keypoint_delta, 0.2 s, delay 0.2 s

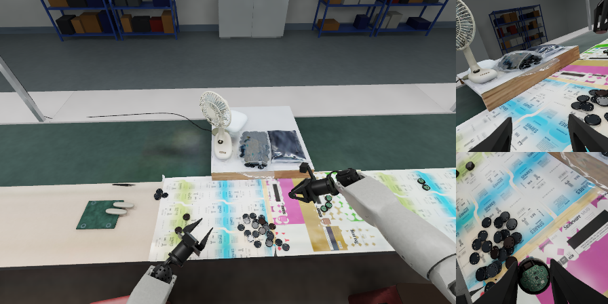R 257 754 497, -72 66 20, 52 33 79, 29. L -83 787 380, 62 -5 78, 77 25 -59, 49. Base. Camera 900, 0 72 69, 100 0 0

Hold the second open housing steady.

R450496495493486508480484491 L529504537509502489507492497
